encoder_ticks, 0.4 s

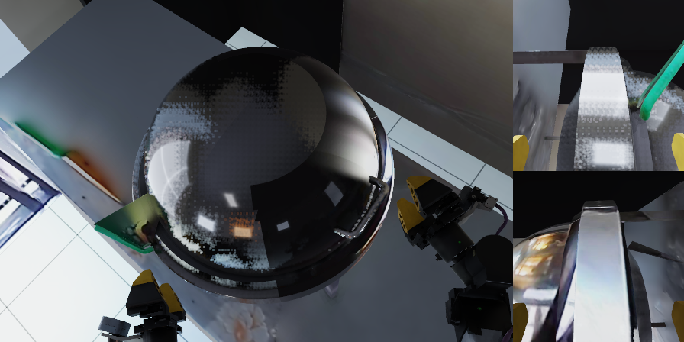R joints 17 145 123 20 -38 90, 630 72 232, 57 82 -2, -3 0 -100, 92. L joints 33 65 21 43 -3 -90, 305 432 225, 82 58 -2, 2 1 100, 93. Camera 276 107 995, 35 29 -89, 41 -90 -13
2242,3696,3452,2280,1618,3076,92,2418,2791,2286,2539,2018,1025,93

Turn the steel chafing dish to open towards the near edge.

2265,3700,3465,2263,1619,3072,93,2379,2839,2314,2555,2023,1024,93
